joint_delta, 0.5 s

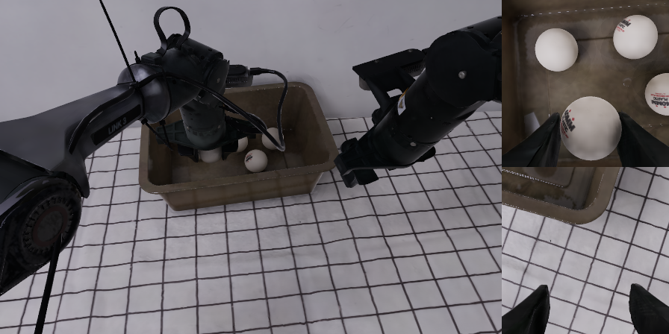R joints 24 98 -75 -1 47 0, 379 -129 154, 34 15 -93, 41 -91 0, 55. L joints -27 131 -114 11 57 -34, 499 88 76, 35 3 -94, 5 -100 -2, 39. Camera 19 16 544, 69 1 -73, -2 -100 -4

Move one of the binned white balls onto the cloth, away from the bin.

R500500500500500500502 L480255707456546627495
